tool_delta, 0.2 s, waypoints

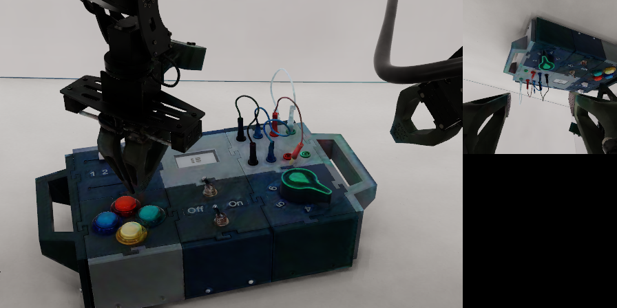R 182 308 513, -38 78 50, -80 -1 -60, 65. L -102 428 572, -2 100 -1, -86 -1 52, 0. Camera 557, 0 56 83, 100 0 0

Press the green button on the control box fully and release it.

R500500500 L493494496500498501500
